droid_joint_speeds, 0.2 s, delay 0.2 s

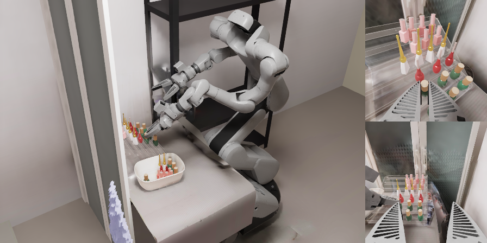R joints -127 4 7 -164 6 -17 5, 344 -264 223, 94 -2 -35, -3 -100 -2, 119. L joints 54 -20 32 -117 57 73 -43, 512 -112 102, 59 -40 -70, -56 -83 1, 16. Camera 1243 1311 1272, -46 -69 -56, -83 56 0

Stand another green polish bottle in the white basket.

[0.00, 0.00, 0.00, 0.00, 0.00, 0.00, 0.00, 0.01, -0.13, 0.46, -0.23, -0.57, -0.02, 0.06, -0.61, 0.99]
